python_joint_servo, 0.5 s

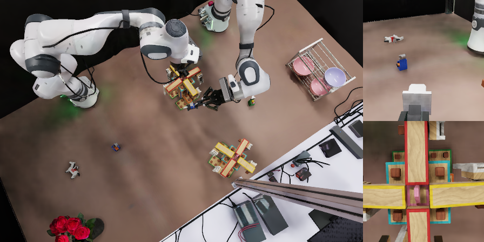R joints 27 12 35 -95 -5 106 -31, 317 4 371, -1 3 -100, 100 6 -1, 39. L joints -34 27 7 -103 -81 106 128, 487 26 279, -33 -87 -36, -93 36 -2, 13. Camera 724 -233 1329, -19 12 -97, 53 85 0
right.servo_j([0.463, 0.205, 0.608, -1.662, -0.094, 1.843, -0.540])
right.gripper.move(0.039)
left.servo_j([-0.599, 0.463, 0.131, -1.800, -1.406, 1.845, 2.232])
left.gripper.move(0.013)

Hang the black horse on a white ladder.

right.servo_j([0.510, 0.281, 0.608, -1.590, -0.161, 1.808, -0.485])
left.servo_j([-0.530, 0.676, 0.072, -1.676, -1.438, 1.776, 2.372])
left.gripper.move(0.000)
